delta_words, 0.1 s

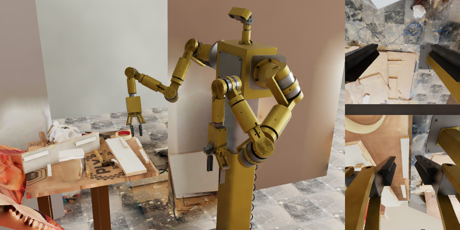R -210 831 1939, 12 91 -40, 96 0 29, 37. L 172 728 1257, 0 100 -2, -34 2 94, 91. Camera 880, 0 34 94, 100 0 0

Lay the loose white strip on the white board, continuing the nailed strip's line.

R right 1 down 14 tipaway 0 close 1 L right 0 tipaway 0
